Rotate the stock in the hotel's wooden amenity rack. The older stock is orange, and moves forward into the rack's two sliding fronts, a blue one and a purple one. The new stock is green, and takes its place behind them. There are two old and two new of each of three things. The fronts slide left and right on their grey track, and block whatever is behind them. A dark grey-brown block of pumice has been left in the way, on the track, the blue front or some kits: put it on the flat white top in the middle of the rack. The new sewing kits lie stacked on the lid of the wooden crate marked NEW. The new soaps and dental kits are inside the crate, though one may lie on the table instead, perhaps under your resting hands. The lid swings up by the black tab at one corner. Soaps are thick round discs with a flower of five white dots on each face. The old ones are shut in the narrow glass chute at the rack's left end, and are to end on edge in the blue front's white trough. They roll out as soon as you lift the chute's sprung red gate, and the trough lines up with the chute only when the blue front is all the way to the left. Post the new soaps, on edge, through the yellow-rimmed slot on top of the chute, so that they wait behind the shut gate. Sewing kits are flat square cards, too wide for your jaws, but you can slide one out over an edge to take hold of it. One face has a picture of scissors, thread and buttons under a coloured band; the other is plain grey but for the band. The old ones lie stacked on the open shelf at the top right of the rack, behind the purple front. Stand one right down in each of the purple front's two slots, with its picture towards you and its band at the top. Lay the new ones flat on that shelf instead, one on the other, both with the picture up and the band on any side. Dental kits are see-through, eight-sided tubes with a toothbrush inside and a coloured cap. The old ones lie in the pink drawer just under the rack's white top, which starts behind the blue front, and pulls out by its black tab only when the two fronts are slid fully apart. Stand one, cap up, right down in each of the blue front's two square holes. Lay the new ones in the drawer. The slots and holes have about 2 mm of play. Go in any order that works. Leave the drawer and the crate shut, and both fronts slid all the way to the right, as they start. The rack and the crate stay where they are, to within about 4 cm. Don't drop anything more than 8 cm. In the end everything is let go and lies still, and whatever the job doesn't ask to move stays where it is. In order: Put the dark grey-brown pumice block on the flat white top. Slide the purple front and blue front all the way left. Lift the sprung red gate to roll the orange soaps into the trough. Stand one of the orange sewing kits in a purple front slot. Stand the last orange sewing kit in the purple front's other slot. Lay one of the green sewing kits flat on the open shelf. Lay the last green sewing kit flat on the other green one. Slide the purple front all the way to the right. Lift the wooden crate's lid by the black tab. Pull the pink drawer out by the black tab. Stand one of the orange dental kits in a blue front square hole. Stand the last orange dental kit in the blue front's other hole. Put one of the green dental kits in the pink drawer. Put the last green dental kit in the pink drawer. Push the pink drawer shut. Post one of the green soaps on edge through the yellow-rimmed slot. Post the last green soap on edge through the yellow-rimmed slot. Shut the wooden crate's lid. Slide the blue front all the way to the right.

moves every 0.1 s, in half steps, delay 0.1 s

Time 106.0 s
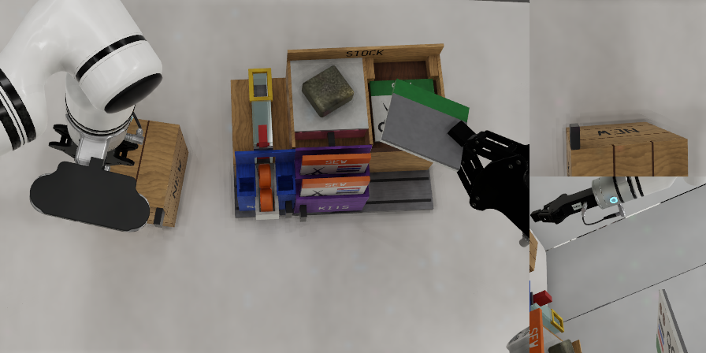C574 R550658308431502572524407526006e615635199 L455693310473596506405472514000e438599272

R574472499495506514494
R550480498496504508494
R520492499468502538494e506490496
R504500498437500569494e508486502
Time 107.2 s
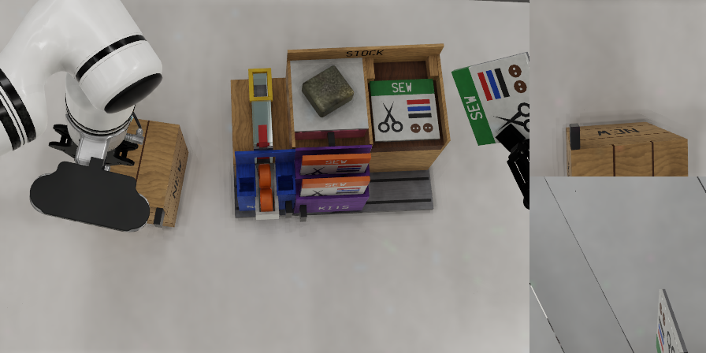C574 R561654308434500575564552557006e623622204 L455693310473596506405472514000e438599272

R502496500431500577494e507484514
R500498498432500579494
R502498500432500579494
R502498502432498579494
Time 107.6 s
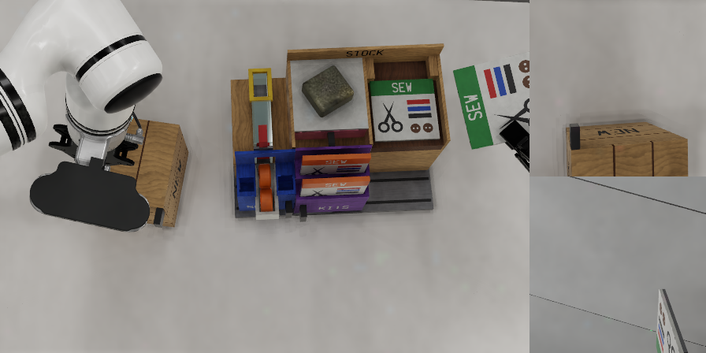C574 R561654308434500575516598515006e624618207 L455693310473596506405472514000e438599272

R492524506462502540494
R480550511494506502494
R476558509500506496494e478556495
R474560507498506498494
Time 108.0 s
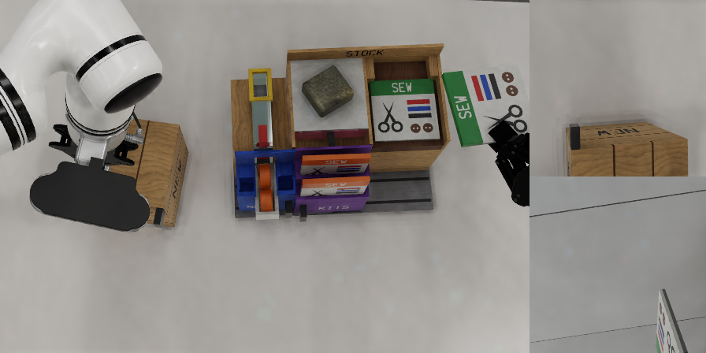C574 R558661309436502576493599492006e623621211 L455693310473596506405472514000e438599272

R474562509500506496494
R474558507500506496494
R474558509500506496494
R474558509500506496494
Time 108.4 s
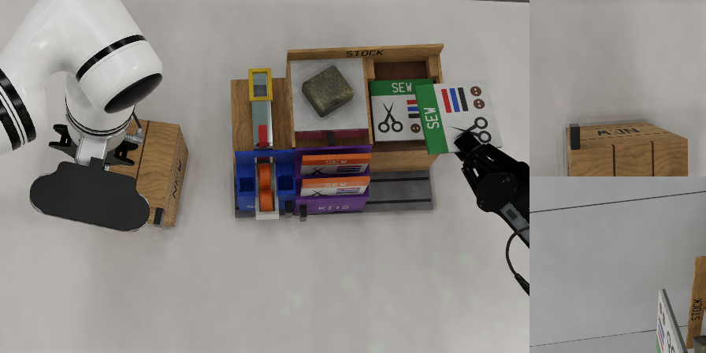C574 R554673311439504579496600492006e618631210 L455693310473596506405472514000e438599272

R474556509498506498494
R480532505
R486526503500502498494
R488526505
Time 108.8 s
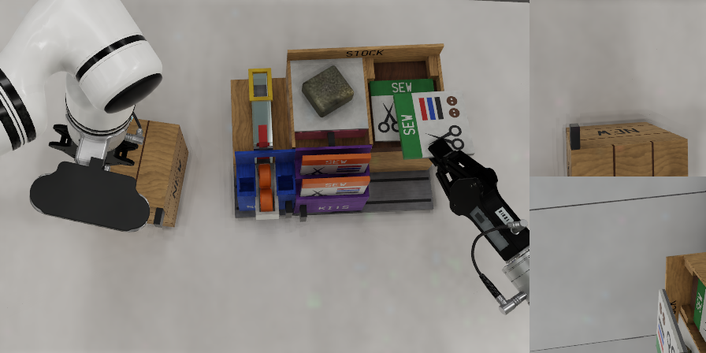C574 R550682313442506581498600491006e612638211 L455693310473596506405472514000e438599272

R486526505500502498494
R486520503e480522495
R490516502500502498494
R496516500
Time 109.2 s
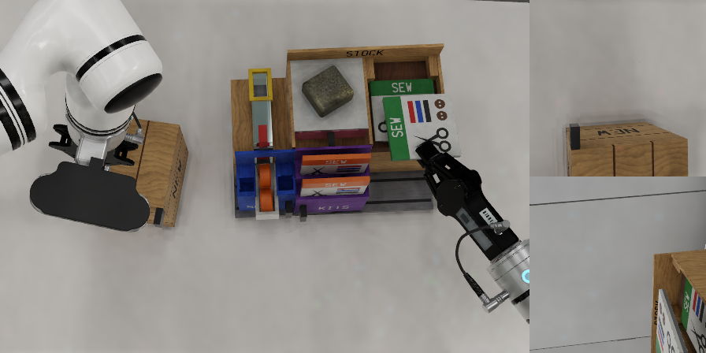C574 R548687314443507582500600491006e609642212 L455693310473596506405472514000e438599272

R496512500
R496512502
R492508502502502500494
R492510500
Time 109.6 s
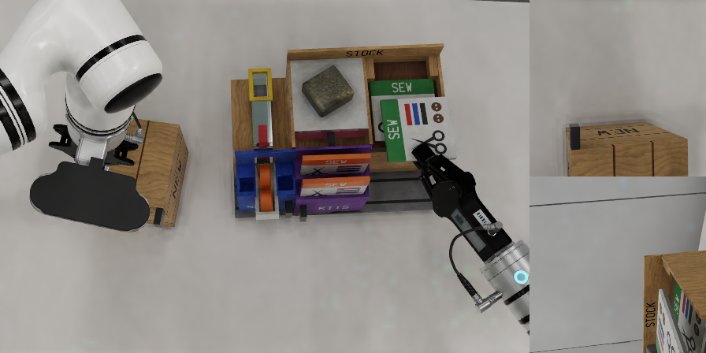C574 R547690314444508582500600491006e607644212 L455693310473596506405472514000e438599272

R496508500
hold
hold
hold
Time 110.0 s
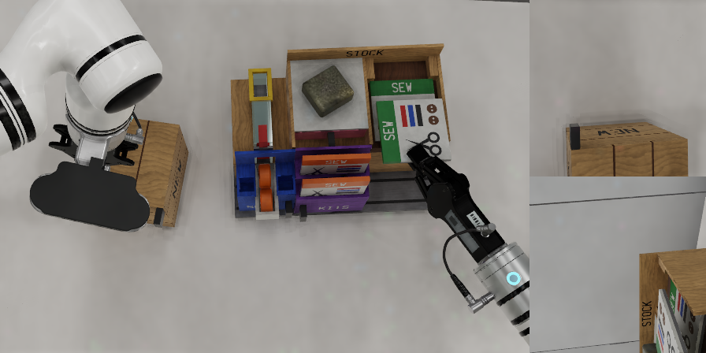C574 R546691314444507583500600491006e604646212 L455693310473596506405472514000e438599272

hold
R498518506
R499538512502502498494
R492526508500500500514
R490506500500500500507
R498498500500500500505
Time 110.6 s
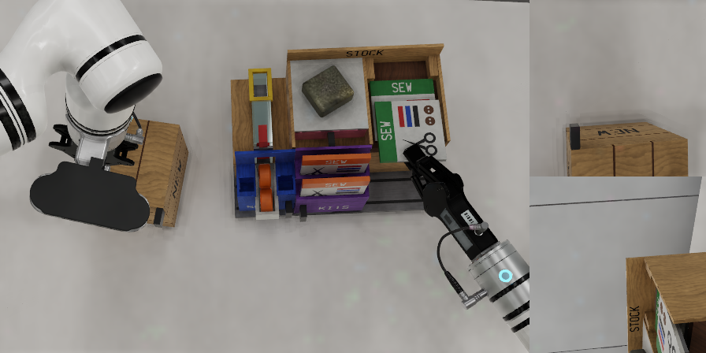C574 R546696316445507583501600492010e602648215 L455693310473596506405472514000e438599272

hold
hold
hold
hold
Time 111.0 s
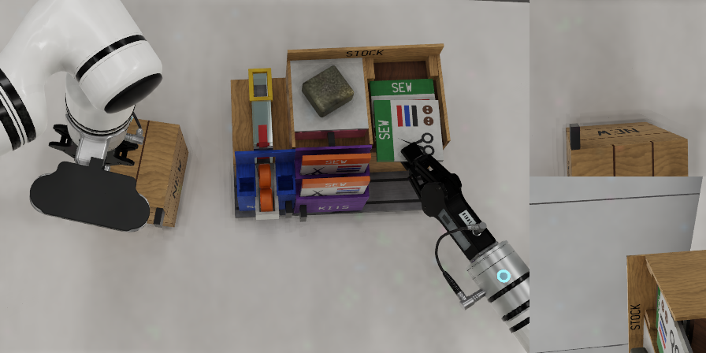C574 R546696315445507583501600492013e601648215 L455693310473596506405472514000e438599272

R502508500500500500513
R502516498500500500512
R497510472500500500508
R494502446
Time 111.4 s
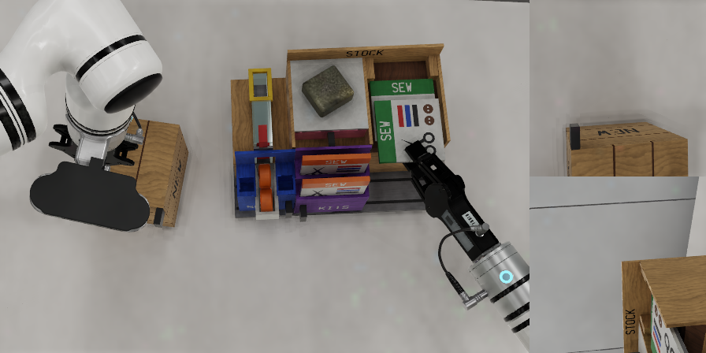C574 R547697315445507583501600492024e601648214 L455693310473596506405472514000e438599272

R500484460
R503464484
R501472518
R504500538
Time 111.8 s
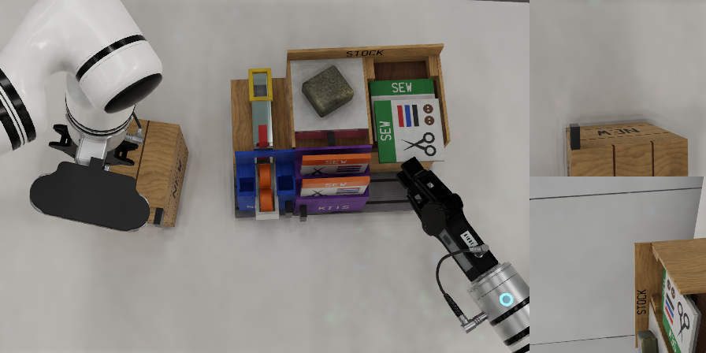C574 R545692310445507583501600492024e604646209 L455693310473596506405472514000e438599272

R498500548
R490496549
R493498530
R494498510
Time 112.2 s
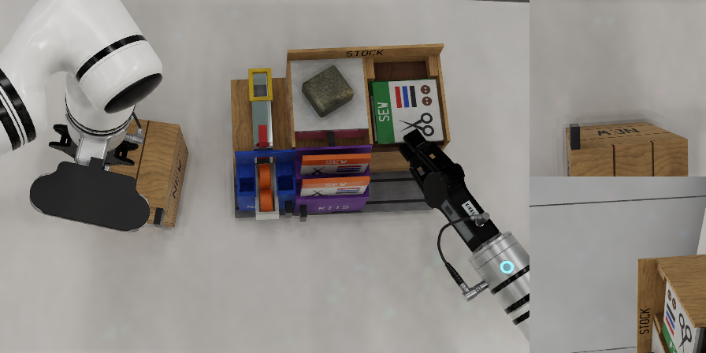C574 R546692318445508583501600492024e604646214 L455693310473596506405472514000e438599272

R491494476496498504500
R486486453492496506500
R470472457481492513500
R455460474471490517500e537468482
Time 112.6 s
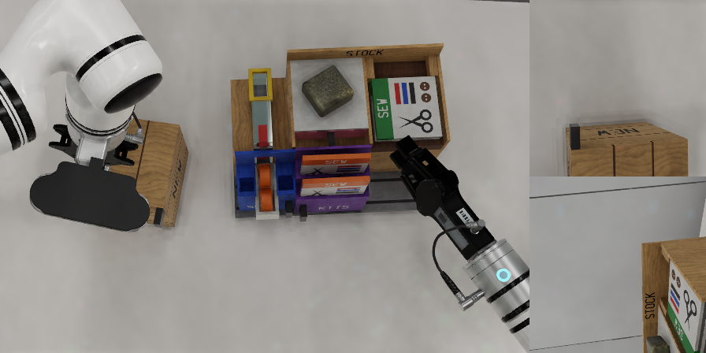C574 R542689313443509582497599487024e606644212 L455693310473596506405472514000e438599272

R445450483471488517475e534466498
R449458484471488513475
R449468488470492507486
R447476488470494501500
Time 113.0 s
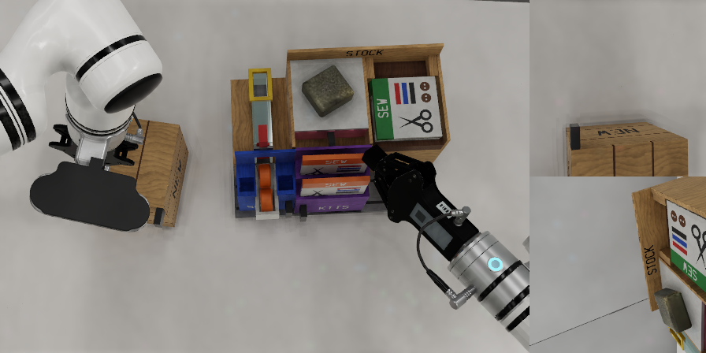C574 R531679310435518574486593466000e613638212 L455693310473596506405472514000e438599272

R451486490470498493500
R453494490469498485500
R451504490467500482500
R452508492469502477500
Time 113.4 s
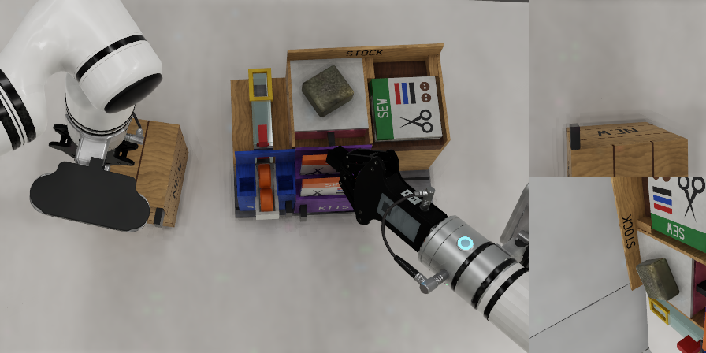C574 R520677308437541566494582443000e611638219 L455693310473596506405472514000e438599272

R450506492469502475500
R448504492469500475500
R450504492473500475500
R452508492475502475500
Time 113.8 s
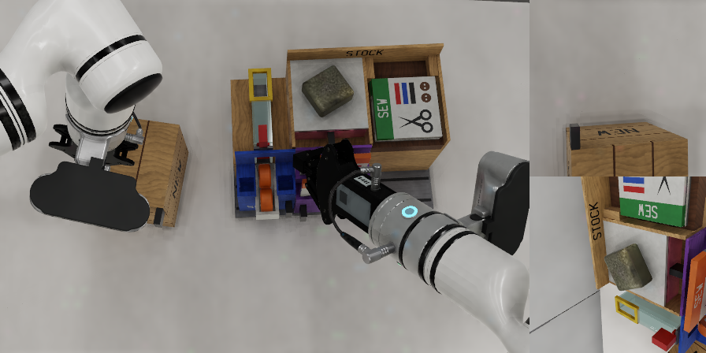C574 R512679307446563557503569427000e601640234 L455693310473596506405472514000e438599272

R462516496479504473500
R470520497483506473500
R482528499489510470500
R490534498493512468500
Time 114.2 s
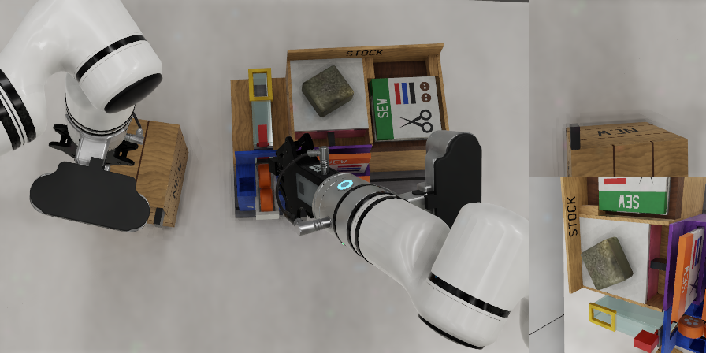C574 R507684307464580548511555417000e585636252 L455693310473596506405472514000e438599272

R498540500495512470500
R502536502499510474500
R504532502501508478500
R500516498499504488500
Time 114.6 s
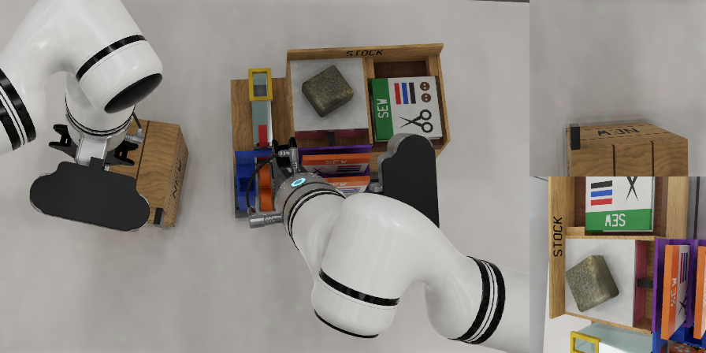C574 R508691308485586548513550415000e571633259 L455693310473596506405472514000e438599272

R500514498500502490500
R504516502499504488500e477482513
R502516500500504490500e477480513
R500512502502504492500
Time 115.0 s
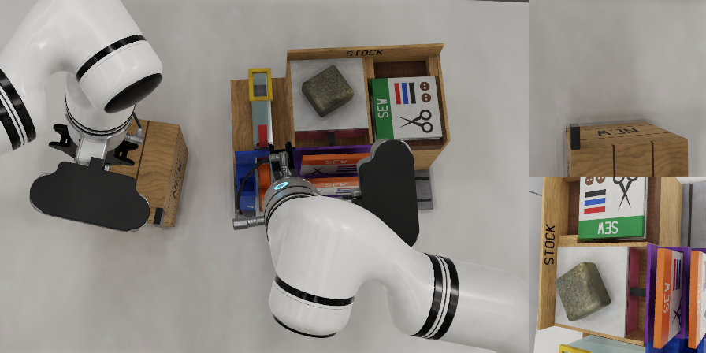C574 R509695308494587548514549414000e565632260 L455693310473596506405472514000e438599272

R504512502502504490500
R502514498500502490500
R502512500500502492500e480482509
R502510500500502494500e486480511
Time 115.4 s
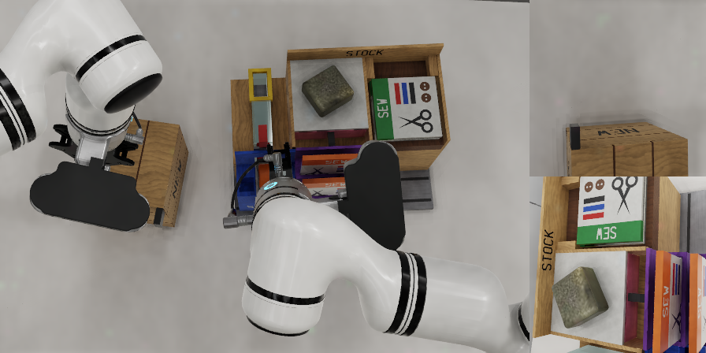C574 R510697308501587549515548414000e561630261 L455693310473596506405472514000e438599272

hold
hold
hold
hold
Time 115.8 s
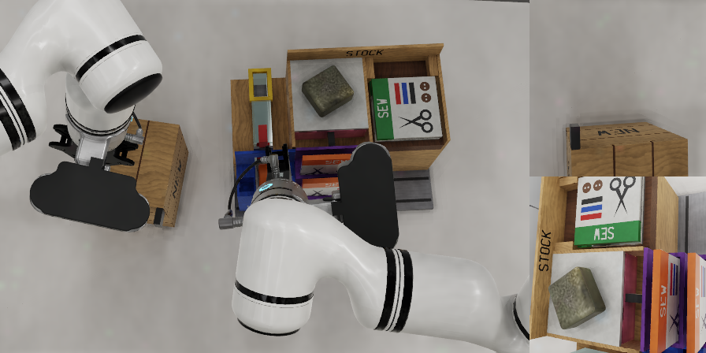C574 R510698308503587549515548413000e560628262 L455693310473596506405472514000e436599272

R503524514 L506504490507496486500
R503548526 L511506477513494471500
R527536517 L501506476515492467500
R544512504 L499506480517490469500
R568502507 L503506478517490469500
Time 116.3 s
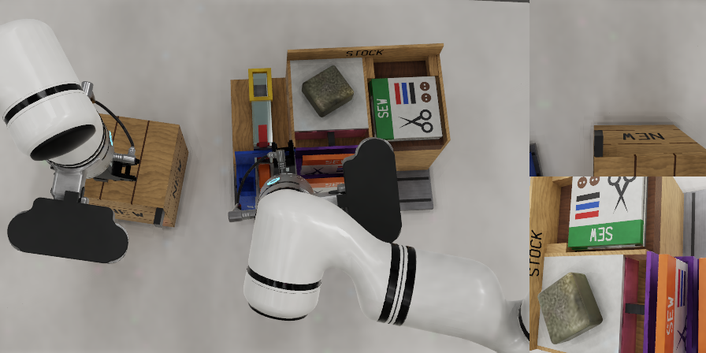C574 R514704311502587549515548414000e564630261 L459695304494599515401493508000e420599265

R578502508 L503506476517490467500
R554502505 L495504486509494482500
R554502505 L495506486509494482500
R560502503 L511504483513492471500
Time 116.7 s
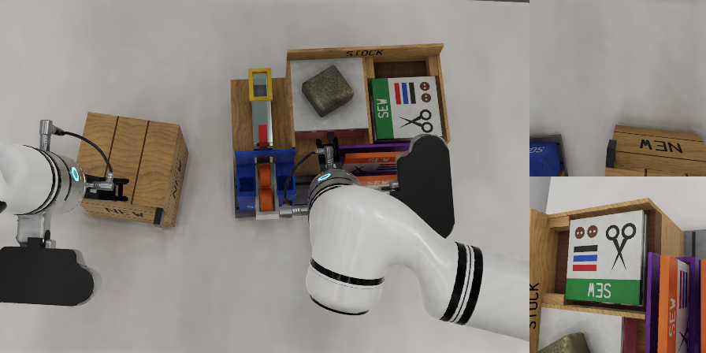C574 R524704313502587549515548414000e574630260 L460696301510597523400509503000e408600257

R554502505 L497508482507492482500
R538502504 L497506488509492482500
R528500501 L511506485513492473500
R524502501 L505514476511488469500
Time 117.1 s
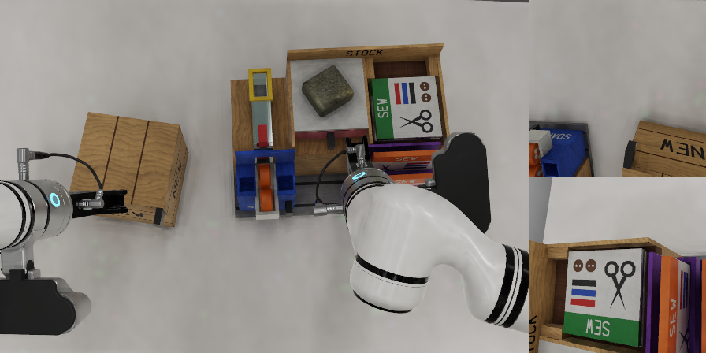C574 R533704313502587549515548414000e581629259 L462697298525592531403526500000e399603246

R512502499 L507510482513486467500
L507512482511486467500
L509514482511486467500
L509514486508484466500
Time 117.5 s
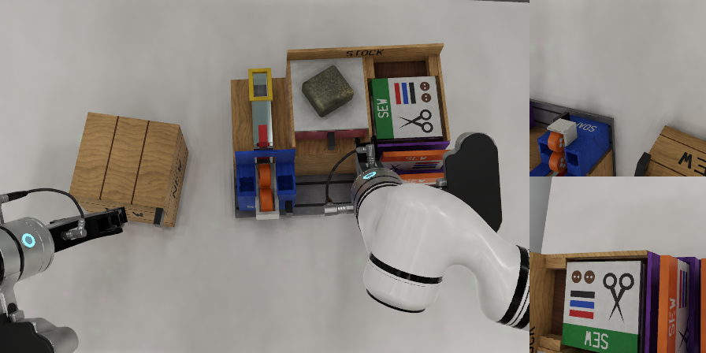C574 R535704313502587549515548414000e583629258 L465699294544579543414550495000e392610229

L509516486508484466500
L510516490506482466500
L512516491506482466500
L512512497506482466500
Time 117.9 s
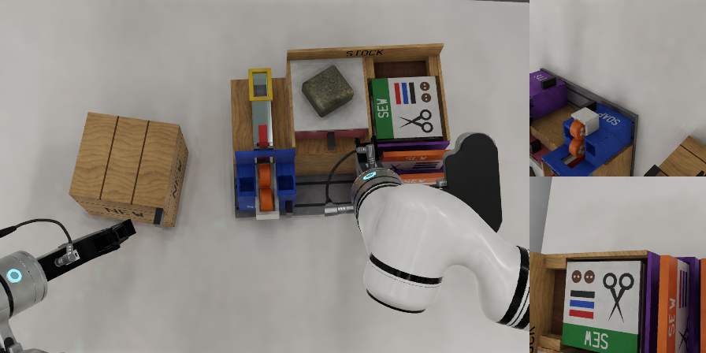C574 R535704313502587549515548414000e583629258 L467702292555566551427568490000e391615220

L512512497506482466500
L510502504505490480500
L512502501505492482500
L510506500505490480500
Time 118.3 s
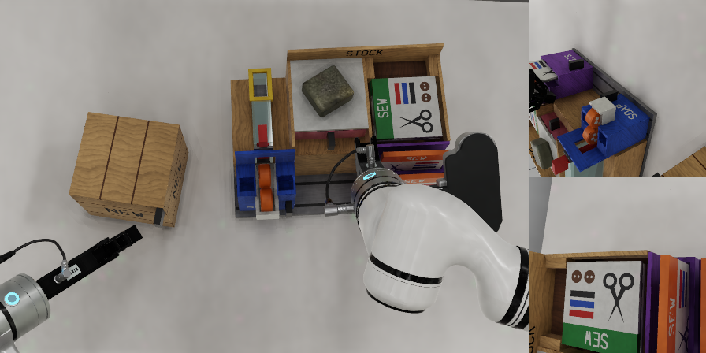C574 R535704313502587549515548414000e583629258 L468704291560553559443581485000e392619220

L512512493505492480500
L512506497505490480500e519546475
L510508496505490480500e521548469
L512510491505490478500
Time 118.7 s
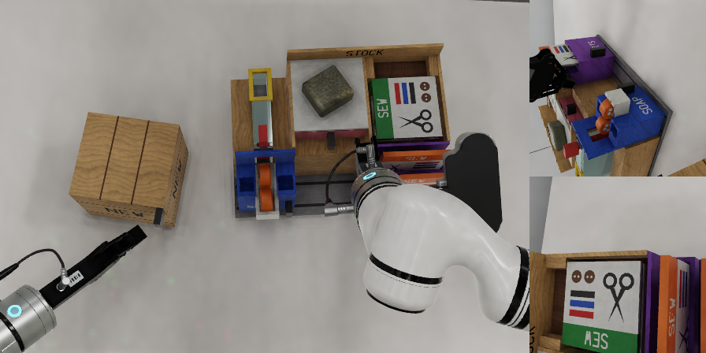C574 R535704313502587549515548414000e583629258 L469705291563542566456589485000e395626217

L510508494503494484500
L510502498502498494500
hold
hold
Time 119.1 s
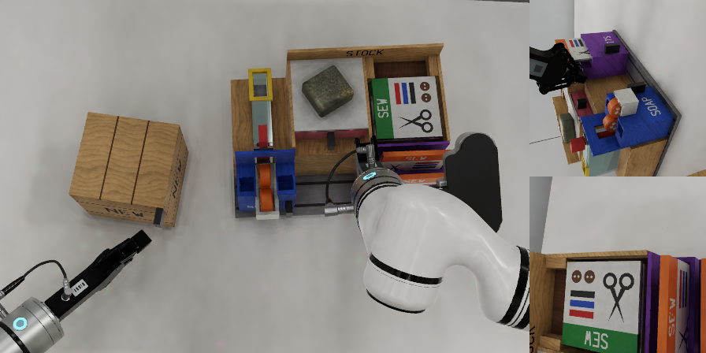C574 R535704313502587549515548414000e583629258 L471706290563536569464592485000e398631215

hold
hold
R495478488500498498500 L508506510
R491456476500496496500 L517512521
R481462489502482492500 L523514527
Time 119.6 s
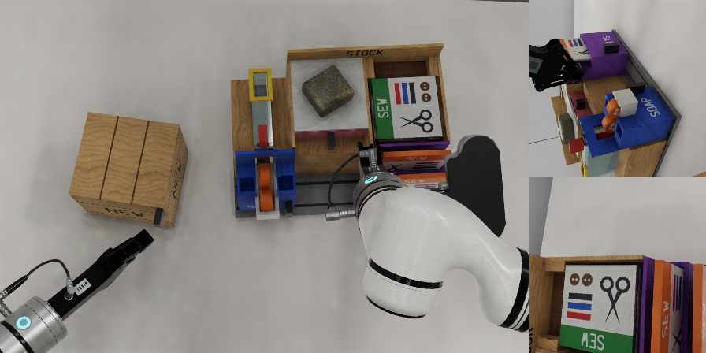C574 R536702311504588548517547413000e583628259 L472707291563536569464592485000e398632216

R476482501503468488500 L525512527
R478490505503464486524 L517486515498500496500
R476490505501464486524 L508460506496500494500e485482483
R476490505501466486519 L500442504492500492500e473464481
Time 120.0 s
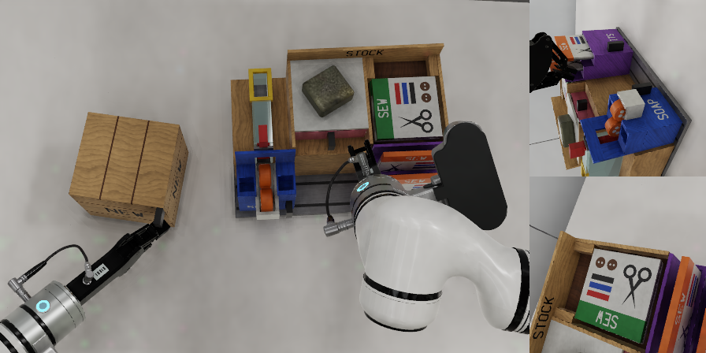C574 R534698311504587550539544420012e583625261 L476706295564535568467593484000e400634218

R478492505503470488500e492494506 L498438500490500492500
R478494503504476492500e494500502 L496444502492500494500
R478496501502478492500 L497446514490500494500
R476494499500472490500 L499444524488500493500
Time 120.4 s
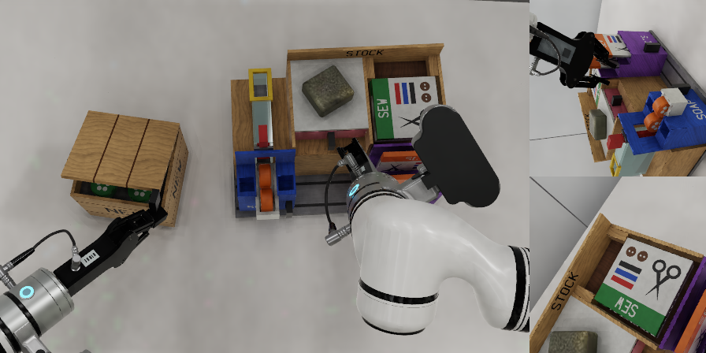C574 R533698311504585552561539431023e582622263 L477693296566537565473593475000e395625217

R476494501502476492500 L501444530494502492500
R480492503502476492500 L502452534494502492500
R476494503502472490500 L506450546490500490500e494460542
R478492503502476492500 L506454544492500492500
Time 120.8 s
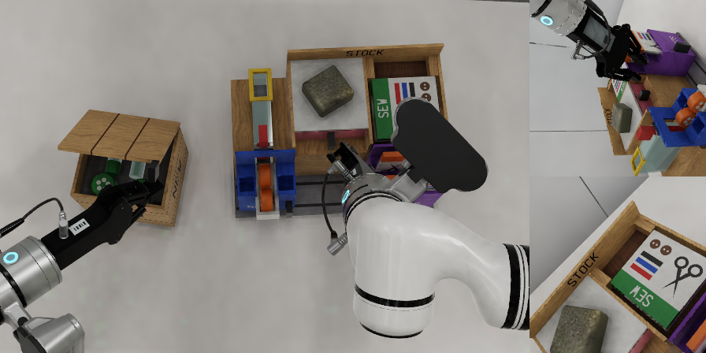C574 R532697312503585553574534441023e581620264 L477684302569536563480593469000e392617223

R478494501502476492500 L508464548494502494500
R478494503502474490500 L509468558492502490500
R478494501502476492500 L507466558496502492500
R478492503502472490500 L509474560496502494500
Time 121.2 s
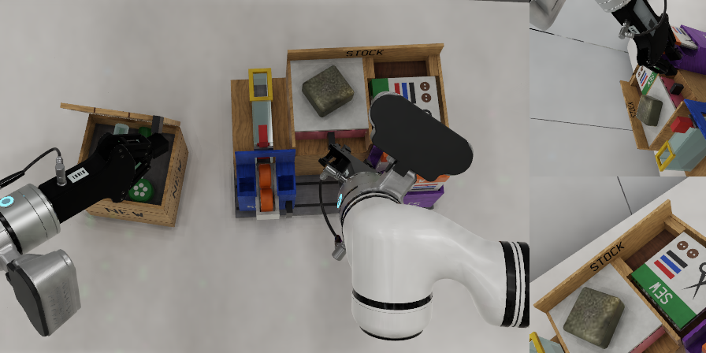C574 R531696312502584554585526455023e580617265 L479677312571535561487592462000e394611234

R478492501501466486500 L511482566492500490500
R480494501502480494500e498498502 L510484546498502494500
R478494501502478494500e498500500 L512490534498504496500
R476494499501468488500 L508500538494502494500e517508525
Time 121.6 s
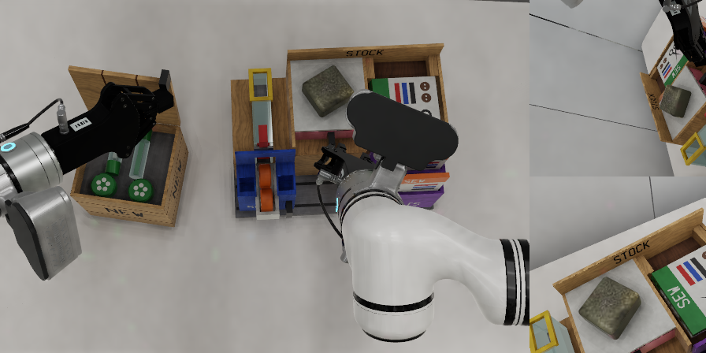C574 R530695313501584555594518471023e580614266 L480674323573535559492590457000e397607243

R476494499500472490500 L499488520e502506500
R480494501500482494500 L489492484
R482496501500486498500 L477496477
R482498499500488498500 L479492487
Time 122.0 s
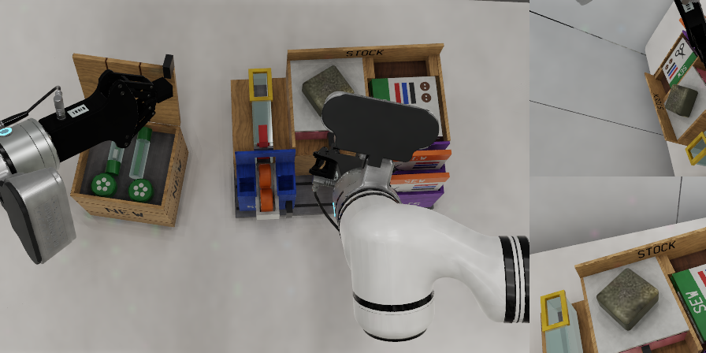C574 R528695313500583555599510486023e580613267 L479673324574534558494589456000e398607244

R484498499500490500500 L485492489
R482498499500492500500 L488494491
R484498497500492500500 L490496490
R484496497500492500500 L490496490e491500482
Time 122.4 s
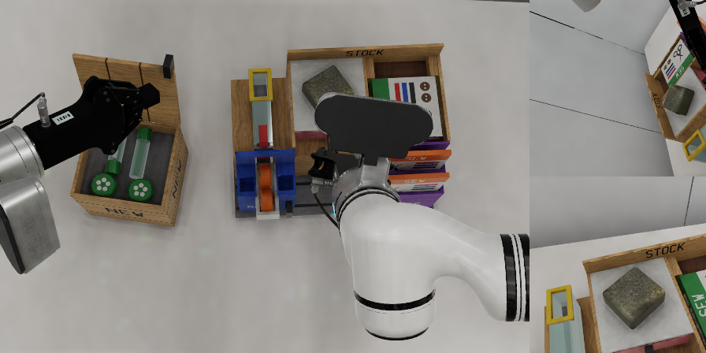C574 R528694313499583555599507491023e579611267 L477671322574534558494589456000e396605241

R484498497500494502500 L492496494e491502484
R480496499502482494500 L494502496
R476494499501468486500
R476494501500476494500
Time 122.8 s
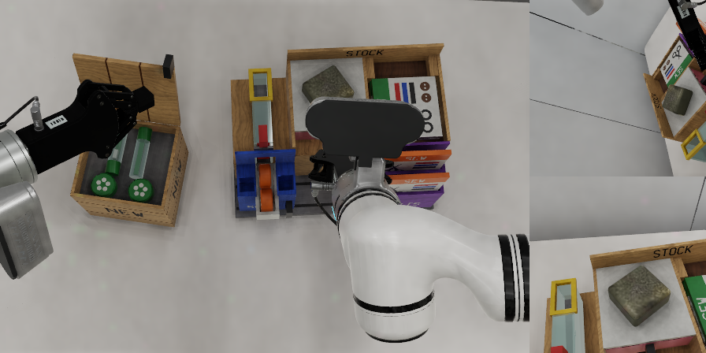C574 R527694313499583556600501500023e579610268 L476671321574534558494589456000e395605240

R484496501500492502500
R488498499
R486500497
R486500495
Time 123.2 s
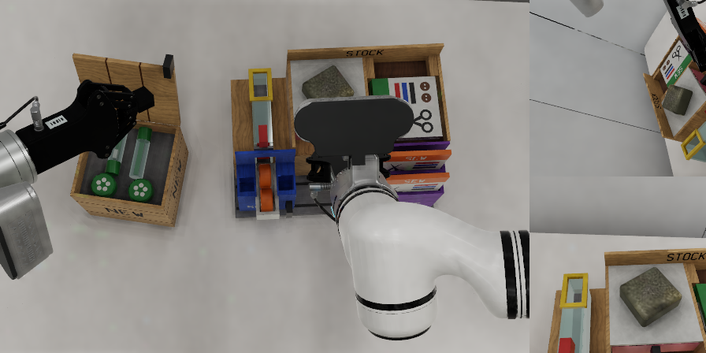C574 R527694314498583556600498506023e579609268 L475671321574534558493590456000e395605239

R486498497
R488500497
R492500498
R494500498
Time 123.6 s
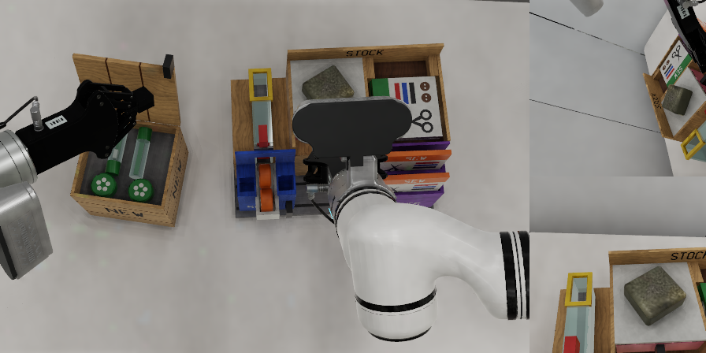C574 R526694314497583555600499507023e579609268 L475671321574534558493590456000e395605239

hold
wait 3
R497524516
R496548534
R499546524
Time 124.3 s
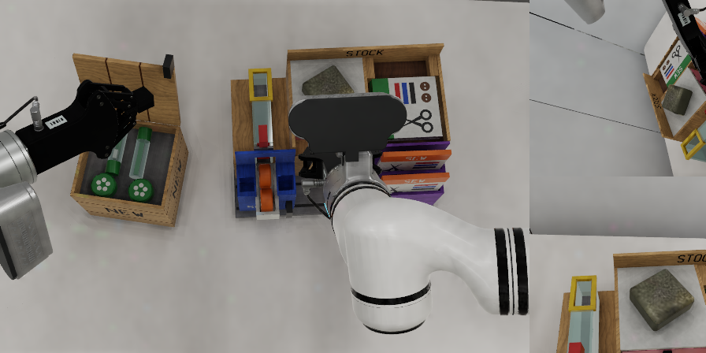C574 R525696316496583556600500507023e578610268 L475671321574534558493590456000e395605239

R496522506498500500484
R498506500500498500484
R502502500500500500489
hold
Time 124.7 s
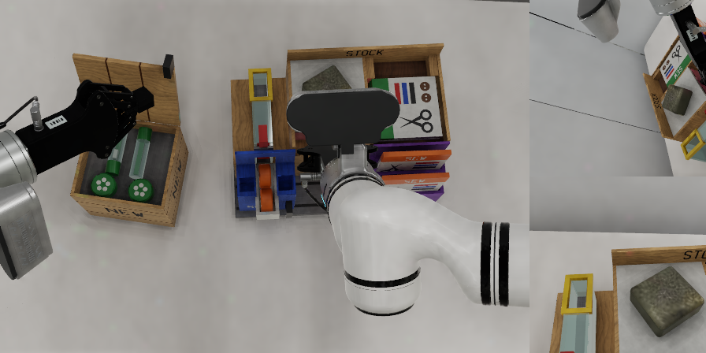C574 R524700319496583556600500507008e577613267 L475671321574534558493590456000e395605239

hold
hold
R501500482
R502500464
R504500452
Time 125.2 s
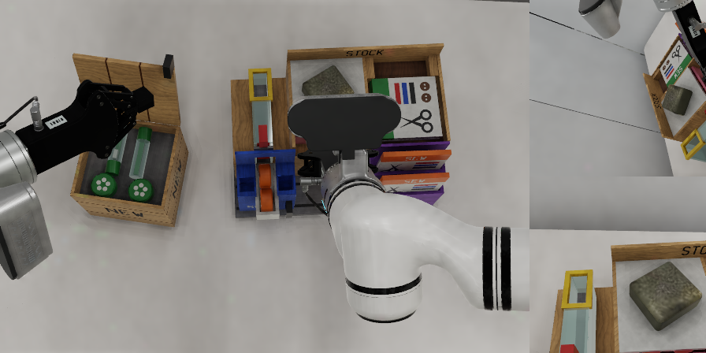C574 R525700316496583556600500507008e577613267 L475671321574534558493590456000e395605239

R503500446
R505500444
R505500446
R503500470e504524492
